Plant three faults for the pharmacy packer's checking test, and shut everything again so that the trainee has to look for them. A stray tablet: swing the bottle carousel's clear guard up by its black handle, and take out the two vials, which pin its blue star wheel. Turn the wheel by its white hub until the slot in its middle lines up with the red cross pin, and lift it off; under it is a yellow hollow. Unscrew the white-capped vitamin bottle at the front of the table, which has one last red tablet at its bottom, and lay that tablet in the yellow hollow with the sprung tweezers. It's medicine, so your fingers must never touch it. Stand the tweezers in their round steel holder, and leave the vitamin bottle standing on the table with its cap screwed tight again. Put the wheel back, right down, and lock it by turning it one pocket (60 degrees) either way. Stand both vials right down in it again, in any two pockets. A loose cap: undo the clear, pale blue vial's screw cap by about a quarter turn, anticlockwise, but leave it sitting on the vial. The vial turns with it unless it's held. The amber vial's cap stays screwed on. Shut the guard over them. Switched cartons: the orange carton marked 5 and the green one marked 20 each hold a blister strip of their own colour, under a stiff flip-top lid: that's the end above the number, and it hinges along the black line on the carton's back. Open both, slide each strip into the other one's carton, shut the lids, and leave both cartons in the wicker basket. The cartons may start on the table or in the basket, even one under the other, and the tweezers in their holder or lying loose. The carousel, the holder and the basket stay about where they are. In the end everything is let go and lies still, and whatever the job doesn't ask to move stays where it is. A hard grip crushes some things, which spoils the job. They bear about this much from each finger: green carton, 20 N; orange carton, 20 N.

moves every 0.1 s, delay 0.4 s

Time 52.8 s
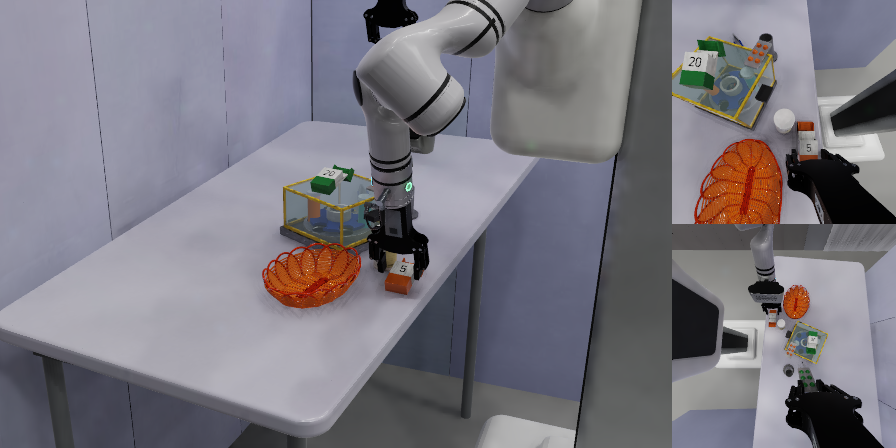C523 R521573601496600493406499534030e555509645 L524644535512595528591501458052e520554460

L502505503
L502503503501501500494
L502501502501501500494
L502501500500500499487
L501501500500500500487
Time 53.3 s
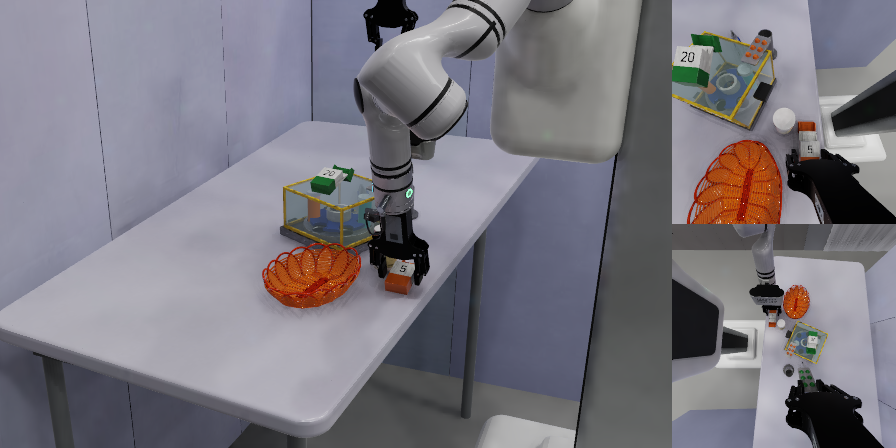C523 R521573601496600493406499534030e555509645 L524646535512595528591501458052e520555460

L500500500500500500487
L501500501500500500492
L501500501500500499494
L501500501500500500495
L500500500500500500495
